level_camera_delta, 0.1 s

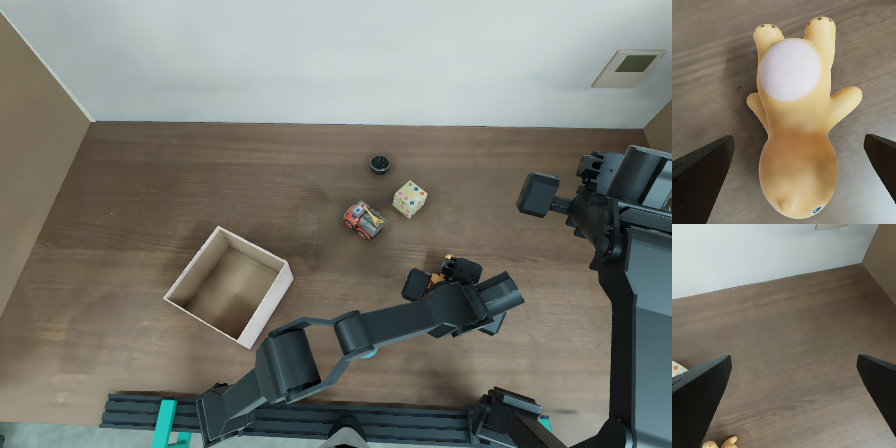R 379 534 321, 26 65 71, 94 -2 -33, 86. L 221 770 225, 22 87 44, 91 -1 -42, 86. Camera 832, -2 89 45, 100 2 0

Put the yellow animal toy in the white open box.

R500500500500500500500 L499523503500501500500
